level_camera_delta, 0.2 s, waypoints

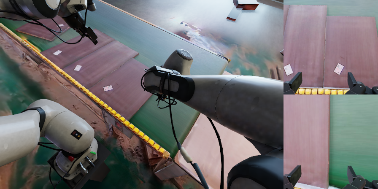R 119 623 454, -20 97 15, 78 25 -58, 89. L -228 405 626, 24 92 32, 80 -1 -59, 89. Camera 788, 8 81 59, 99 -10 0

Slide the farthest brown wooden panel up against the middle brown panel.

done
